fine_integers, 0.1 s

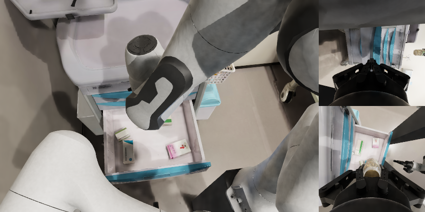R 292 44 44, -2 -1 -100, -98 -22 2, 49. L 15 60 -301, 98 0 -19, 19 0 98, 1. Camera -70 58 769, 46 -6 -88, -13 -99 0
29174,4429,4360,24400,-19500,-116,4850,1537,5984,-30098,13510,13467,11106,119

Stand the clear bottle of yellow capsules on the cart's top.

35096,4225,10286,22383,-21989,28,868,1533,6006,-30113,13515,13483,11091,1
